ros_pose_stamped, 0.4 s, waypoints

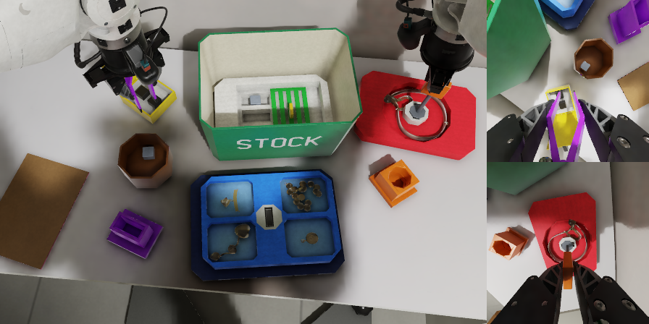R 555 -296 117, -5 -15 -99, 96 -30 0, 13. L 501 235 128, 0 0 -100, -69 72 0, 42. Camera 88 12 787, 39 4 -92, 9 -100 0
right_pose: {position: {x: 0.5554, y: -0.2965, z: 0.1173}, orientation: {x: 0.802, y: 0.591, z: -0.065, w: 0.048}}
right_gripper: {position: 0.0129}
left_pose: {position: {x: 0.5015, y: 0.2350, z: 0.1283}, orientation: {x: 0.374, y: -0.927, z: 0.000, w: 0.001}}
left_gripper: {position: 0.0419}

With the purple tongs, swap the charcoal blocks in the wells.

right_pose: {position: {x: 0.5553, y: -0.2965, z: 0.1173}, orientation: {x: 0.802, y: 0.592, z: -0.066, w: 0.048}}
right_gripper: {position: 0.0000}
left_pose: {position: {x: 0.5406, y: 0.2400, z: 0.1176}, orientation: {x: 0.496, y: -0.868, z: -0.002, w: -0.001}}
left_gripper: {position: 0.0396}
